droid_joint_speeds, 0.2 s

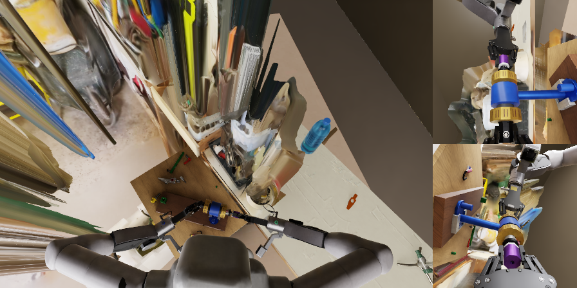R joints 61 64 -122 -99 -61 -1 -56, 284 -67 97, 21 98 1, -26 5 97, 27. L joints -45 68 110 -107 41 7 47, 318 87 99, 58 -81 -1, -1 1 -100, 24. Camera 37 12 1202, 47 2 -88, 5 -100 1

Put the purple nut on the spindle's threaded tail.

[-0.01, -0.05, 0.01, 0.00, 0.02, 0.03, 0.04, 1.00, 0.00, 0.00, 0.00, 0.00, 0.00, 0.00, 0.00, 1.00]
